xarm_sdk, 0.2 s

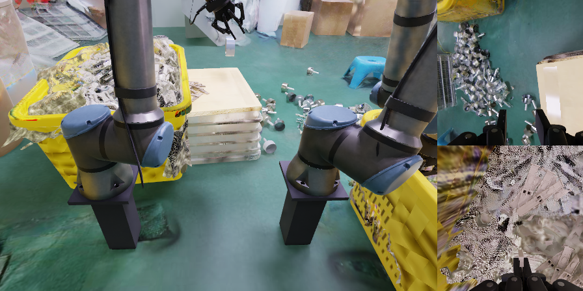R 71 -694 223, 0 0 -100, -91 -42 1, 3. L 505 -114 582, -2 -57 -82, 0 82 -57, 35. Camera -561 5 844, 80 -4 -60, -4 -100 1
right.set_servo_cartesian([70.6, -694.3, 222.9, 179.7, -0.1, -64.9])
right.set_gripper_position(33)
left.set_servo_cartesian([504.6, -113.7, 582.2, -144.9, -0.9, 179.3])
left.set_gripper_position(336)

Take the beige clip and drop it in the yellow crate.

right.set_servo_cartesian([70.8, -694.3, 225.2, 179.9, 0.3, -64.8])
right.set_gripper_position(286)
left.set_servo_cartesian([504.6, -113.7, 582.1, -144.9, -0.9, 179.3])
left.set_gripper_position(339)
